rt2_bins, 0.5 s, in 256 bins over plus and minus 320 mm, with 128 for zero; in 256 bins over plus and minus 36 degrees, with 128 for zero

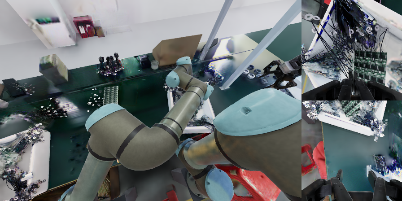R 317 -696 339, 23 -2 -97, 97 -9 23, 58. L 409 -393 119, -49 -18 -85, 80 30 -52, 3. Camera 151 -2 779, 49 -18 -85, -33 -94 0

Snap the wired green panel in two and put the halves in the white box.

0 128 128 128 128 128 128 86 134 130 120 135 112 129 203
